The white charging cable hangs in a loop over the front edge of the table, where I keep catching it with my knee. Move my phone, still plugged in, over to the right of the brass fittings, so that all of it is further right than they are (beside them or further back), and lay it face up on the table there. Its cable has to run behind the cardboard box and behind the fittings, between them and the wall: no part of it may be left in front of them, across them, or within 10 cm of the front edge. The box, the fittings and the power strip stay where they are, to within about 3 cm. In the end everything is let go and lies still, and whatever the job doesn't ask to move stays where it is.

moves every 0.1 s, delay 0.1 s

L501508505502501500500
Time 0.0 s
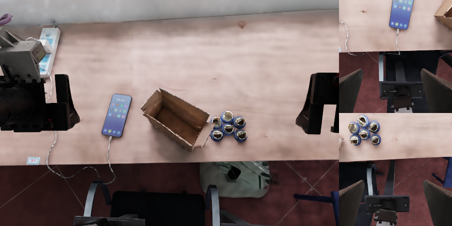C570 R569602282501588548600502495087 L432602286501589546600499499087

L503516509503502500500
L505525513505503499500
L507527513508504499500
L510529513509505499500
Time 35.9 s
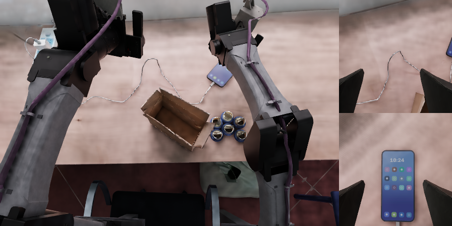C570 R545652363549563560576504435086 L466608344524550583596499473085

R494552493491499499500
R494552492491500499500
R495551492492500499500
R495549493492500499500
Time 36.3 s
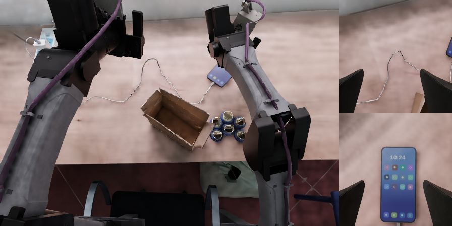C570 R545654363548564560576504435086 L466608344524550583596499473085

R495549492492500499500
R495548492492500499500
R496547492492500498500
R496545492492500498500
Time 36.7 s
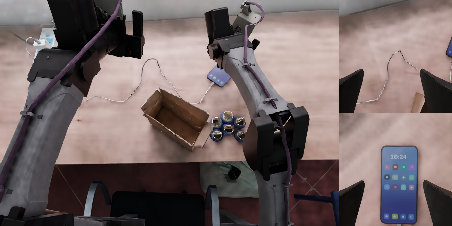C570 R545656363548564560576504435086 L466608344524550583596499473085

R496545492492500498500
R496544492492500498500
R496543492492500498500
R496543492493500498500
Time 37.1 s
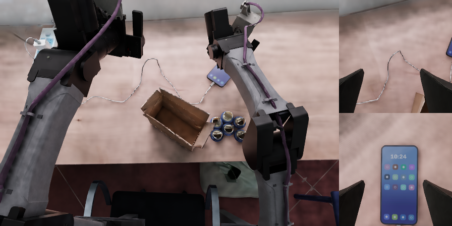C570 R544658363548565559576504435086 L466608344524550583596499473085

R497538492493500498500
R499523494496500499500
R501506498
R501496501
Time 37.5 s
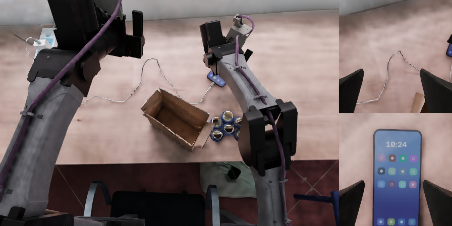C570 R543669360548568555576498436086 L466608344524550583596499473085

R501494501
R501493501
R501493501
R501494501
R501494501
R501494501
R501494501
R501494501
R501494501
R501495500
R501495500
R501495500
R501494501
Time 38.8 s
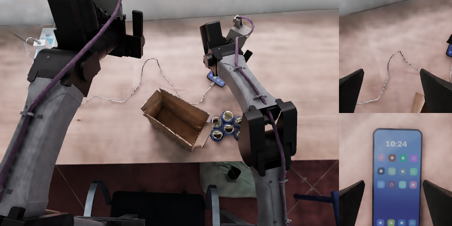C570 R543669360548568555576498436086 L466608344524550583596499473085

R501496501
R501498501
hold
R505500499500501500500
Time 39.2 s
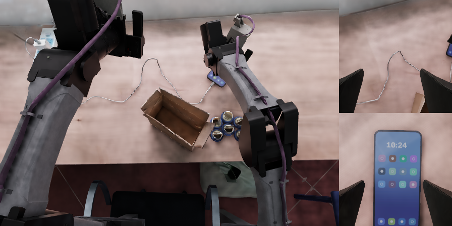C570 R543668361548568556576499435086 L466608344524550583596499473085

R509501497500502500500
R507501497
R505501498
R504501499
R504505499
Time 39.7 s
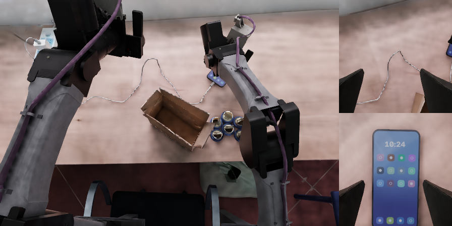C570 R544668360548568556576499435086 L466608344524550583596499473085

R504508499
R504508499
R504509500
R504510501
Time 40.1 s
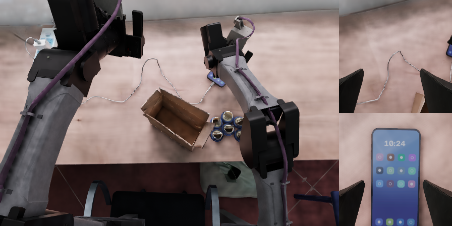C570 R544669360548567556576499435086 L466608344524550583596499473085

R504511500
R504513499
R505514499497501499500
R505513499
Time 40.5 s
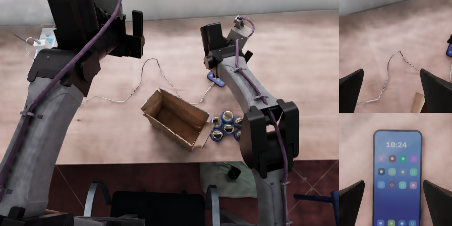C570 R543669360548567557576500435086 L466608344524550583596499473085

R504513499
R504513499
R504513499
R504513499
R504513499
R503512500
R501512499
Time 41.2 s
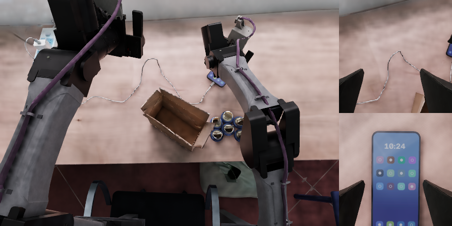C570 R545670360549567556576500435086 L466608344524550583596499473085

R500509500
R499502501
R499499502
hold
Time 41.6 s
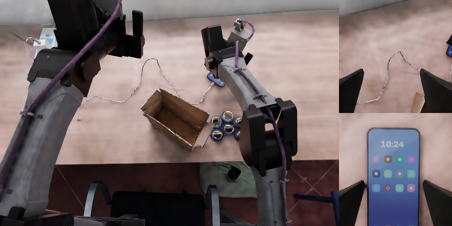C570 R545672360549568555576498435086 L466608344524550583596499473085

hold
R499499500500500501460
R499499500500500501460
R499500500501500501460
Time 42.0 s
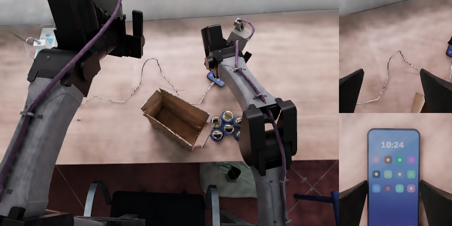C570 R545672360549568555576498435076 L466608344524550583596499473085

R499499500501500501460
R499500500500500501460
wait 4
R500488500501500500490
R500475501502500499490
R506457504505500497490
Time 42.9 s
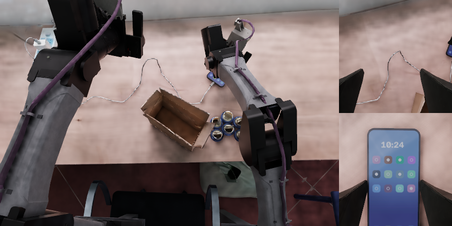C570 R545672360549568554575497434076 L466608344524550583596499473085

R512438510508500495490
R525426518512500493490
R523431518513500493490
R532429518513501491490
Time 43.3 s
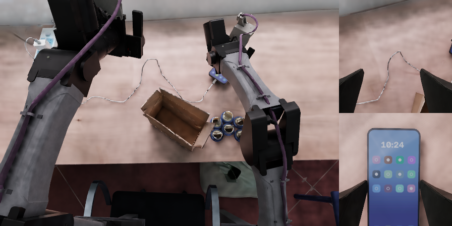C570 R547666361550567555575497434076 L466608344524550583596499473085

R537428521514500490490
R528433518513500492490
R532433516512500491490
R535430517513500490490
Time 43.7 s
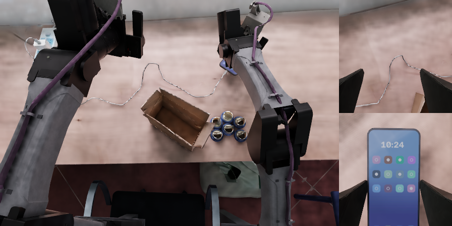C570 R558659367554561558575497434076 L466608344524550583596499473085

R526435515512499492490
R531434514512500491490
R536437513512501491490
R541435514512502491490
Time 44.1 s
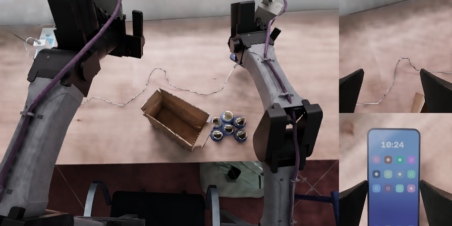C570 R566652372556554563575498434076 L466608344524550583596499473085

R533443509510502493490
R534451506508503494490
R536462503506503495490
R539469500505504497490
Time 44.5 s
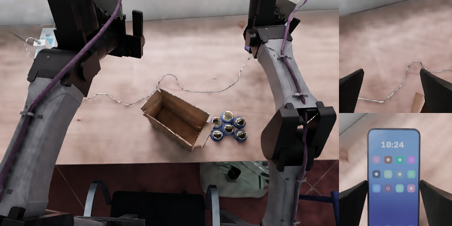C570 R578644374561549563572499431076 L466608344524550583596499473085

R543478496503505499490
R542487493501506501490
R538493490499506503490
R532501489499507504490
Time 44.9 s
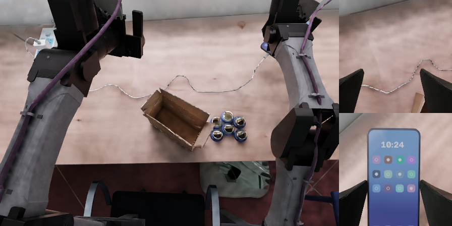C570 R593644370564551557567498426076 L466608344524550583596499473085

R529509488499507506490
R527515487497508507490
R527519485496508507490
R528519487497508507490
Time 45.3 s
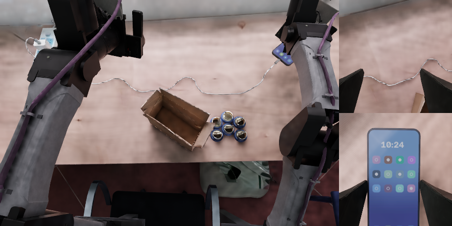C570 R603651364565560547560498420076 L466608344524550583596499473085

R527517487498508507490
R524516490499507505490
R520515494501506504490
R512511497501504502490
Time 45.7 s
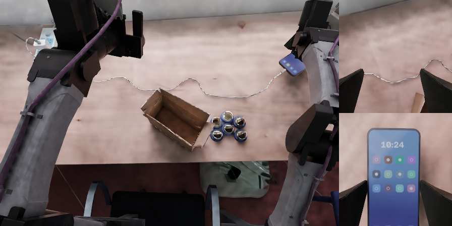C570 R611661359564567538553498415076 L466608344524550583596499473085

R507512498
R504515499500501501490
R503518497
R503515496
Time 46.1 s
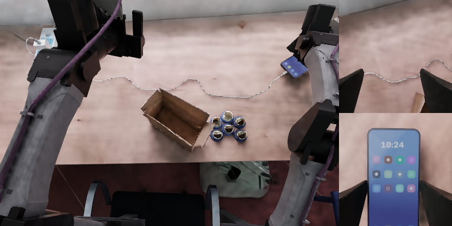C570 R613664359563568538551500414076 L466608344524550583596499473085

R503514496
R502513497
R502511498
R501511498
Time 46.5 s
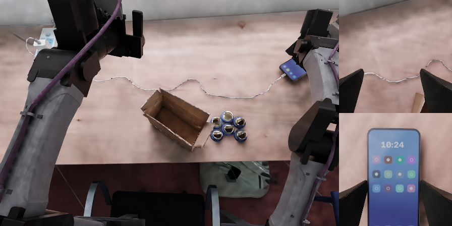C570 R613668358563568538551500414076 L466608344524550583596499473085

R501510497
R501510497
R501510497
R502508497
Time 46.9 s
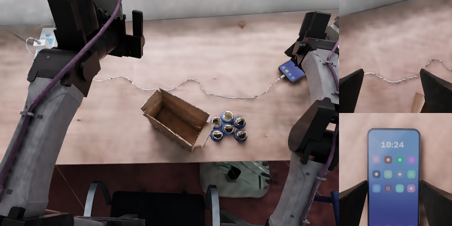C570 R613670358563568538551500414076 L466608344524550583596499473085

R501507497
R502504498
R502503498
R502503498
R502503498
